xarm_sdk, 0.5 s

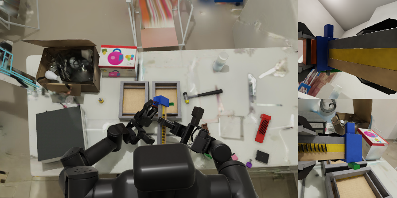R 303 -40 219, 54 66 -52, -4 -60 -80, 50. L 401 1 188, 67 -61 43, -4 -60 -80, 44. Camera 36 23 1308, 33 0 -94, -3 -100 -1
right.set_servo_cartesian([302.5, -39.5, 219.1, -123.1, -17.3, -28.2])
right.set_gripper_position(397)
left.set_servo_cartesian([401.1, 1.1, 188.0, -61.9, -25.5, -145.0])
left.set_gripper_position(350)

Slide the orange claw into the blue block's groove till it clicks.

right.set_servo_cartesian([302.4, -39.3, 219.4, -123.1, -17.3, -28.2])
right.set_gripper_position(71)
left.set_servo_cartesian([400.3, -0.3, 186.4, -62.1, -25.4, -145.0])
left.set_gripper_position(327)
